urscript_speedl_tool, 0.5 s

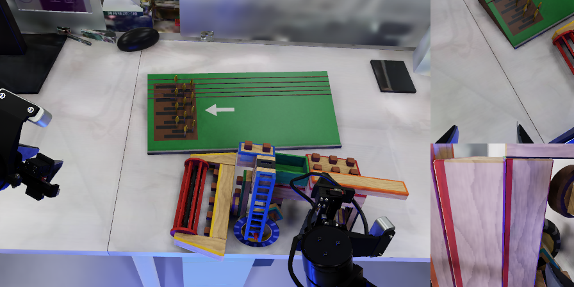R 208 576 296, 14 30 94, -3 95 -30, 87. L -235 498 310, 32 71 63, 89 1 -46, 44. Camera 700, 4 82 57, 100 -5 0

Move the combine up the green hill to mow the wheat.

speedl(in_tool([0.003, 0.000, 0.008, 0.00, 0.02, 0.01]), a=5) # right
rq_move(0) # right
speedl(in_tool([0.000, 0.000, 0.000, 0.00, 0.00, 0.00]), a=5) # left
rq_move(126) # left
